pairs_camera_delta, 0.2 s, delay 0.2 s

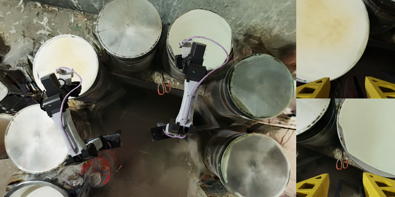R 172 -200 1038, -10 -42 90, 99 -16 4, 40. L -366 -71 1030, 0 -39 92, 100 2 0, 40. Camera 2111, 2 -7 -100

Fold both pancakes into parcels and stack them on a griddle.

R: position x=+26 y=-49 z=+13 rotation rx=+3.5 ry=-0.9 rz=-3.0 grip=+1 | L: position x=-2 y=-33 z=+13 rotation rx=+1.5 ry=+0.9 rz=+8.2
